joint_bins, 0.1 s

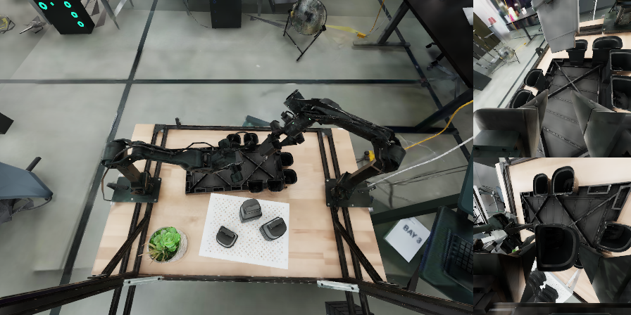R joints -39 89 82 -59 -29 50, 157 -134 228, -17 59 -79, 8 -79 -60, 62. L joints 7 98 63 -7 -26 4, 115 7 162, 49 -64 -59, -87 -37 -31, 36. Camera -257 21 941, 43 1 -90, 2 -100 0

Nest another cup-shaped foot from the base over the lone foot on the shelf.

132 123 117 147 115 137 148 126 115 108 158 133 158 116
